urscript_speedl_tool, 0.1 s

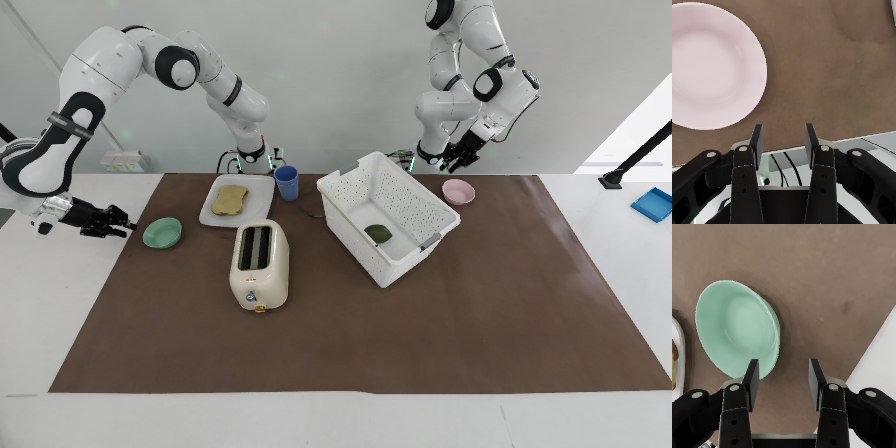R -657 714 488, 41 89 18, -85 45 -29, 44. L 414 684 749, -39 92 -6, -92 -39 -6, 41. Camera 790, 1 81 59, 100 -1 0

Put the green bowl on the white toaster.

speedl(in_tool([0.003, -0.002, 0.003, 0.01, -0.01, 0.04]), a=5) # right
rq_move(127) # right
speedl(in_tool([0.105, -0.238, -0.063, -0.13, 0.02, 0.00]), a=5) # left
rq_move(137) # left
